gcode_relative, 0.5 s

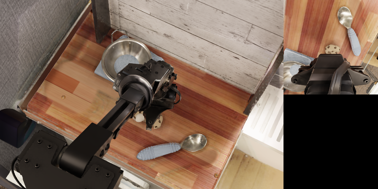R 297 3 62, 1 1 -100, -95 -32 -1, 17. Camera 26 -118 864, 33 18 -93, 47 -88 0

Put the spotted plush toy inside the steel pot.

G91 G1 X-2.8 Y6.9 Z-0.8 A-0.1 B0.4 C-16.0 S48.8
